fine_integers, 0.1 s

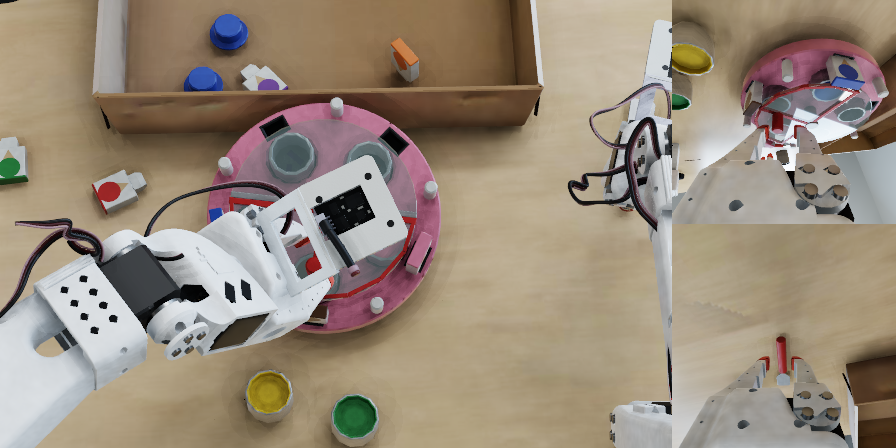R 202 -211 39, 34 -11 -94, 31 95 0, 20. L 150 -2 66, 37 -51 -77, 91 37 19, 21. Camera -120 -2 700, 42 -3 -91, -4 -100 1
20242,-21088,3915,4402,27503,-750,1953,15005,-201,6568,14429,20091,-2765,2149

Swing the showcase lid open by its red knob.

20242,-21101,3919,4417,27499,-750,1984,15546,275,6469,14300,20182,-2712,0
